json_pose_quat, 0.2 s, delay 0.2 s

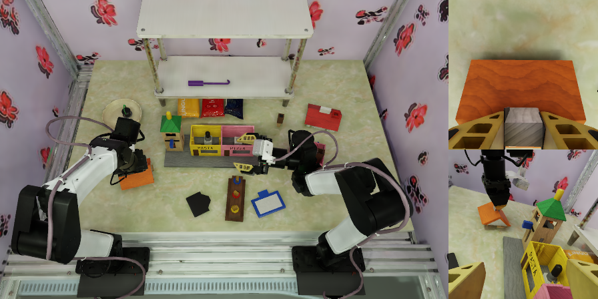R 268 -54 163, 21 97 -9, 92 -17 36, 60. L 272 273 69, 30 9 -95, 25 -97 -1, 24. Camera -166 -4 952, 49 -1 -87, -1 -100 0
{"right": {"position": [0.268, -0.054, 0.163], "rotation": [0.318, -0.480, -0.562, -0.594], "gripper": 0.060}, "left": {"position": [0.272, 0.273, 0.069], "rotation": [0.025, -0.979, -0.126, -0.158], "gripper": 0.024}}

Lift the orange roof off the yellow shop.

{"right": {"rotation": [0.318, -0.480, -0.562, -0.593]}, "left": {"position": [0.275, 0.276, 0.055], "rotation": [0.021, -0.977, -0.118, -0.173], "gripper": 0.000}}
